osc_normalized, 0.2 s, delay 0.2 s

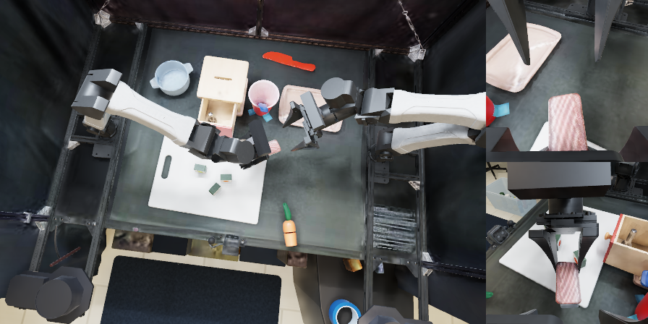R -16 -143 150, -34 79 -51, 92 39 -2, 74. L -56 -52 88, 31 -72 -62, -93 -37 -3, 39. Camera -294 -23 954, 23 1 -97, 9 -100 1

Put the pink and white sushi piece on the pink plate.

[-0.002, -0.002, -0.007, -0.007, 0.002, -0.002, -0.99, 0.001, 0.000, -0.004, 0.008, 0.003, 0.007, 0.98]
